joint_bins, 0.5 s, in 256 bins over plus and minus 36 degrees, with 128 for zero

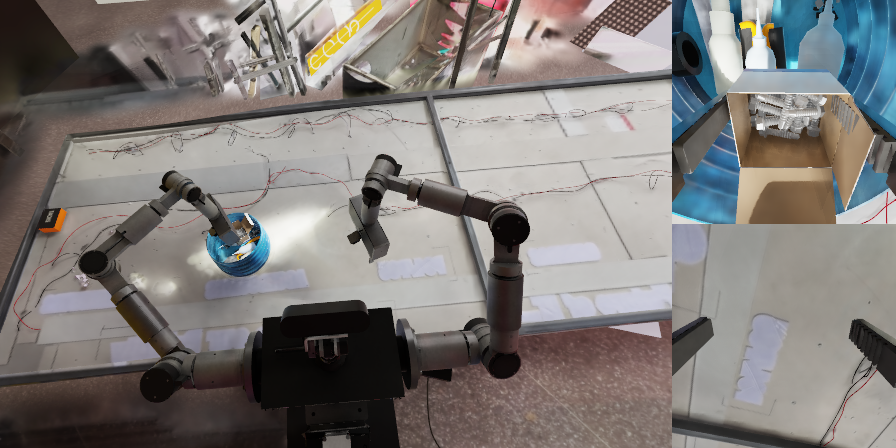R joints 42 91 -22 -72 138 86 -45, 318 -119 223, 0 1 -100, 95 31 0, 86. L joints -25 54 22 -81 67 -80 21, 456 311 98, 6 -10 -99, 87 50 0, 60. Camera -94 -22 1174, 46 -2 -89, -8 -100 -2

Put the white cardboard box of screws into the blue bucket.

128 128 128 128 128 128 128 240 132 128 130 128 130 130 129 147
